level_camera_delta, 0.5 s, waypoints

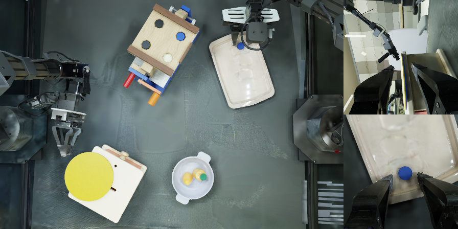R 215 837 272, 0 88 -48, -100 0 0, 37. L -277 741 -54, -16 0 -99, 0 100 0, 26. Camera 856, 0 100 6, 100 0 0

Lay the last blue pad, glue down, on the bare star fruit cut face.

R500504494499499500496 L500500500501500500499
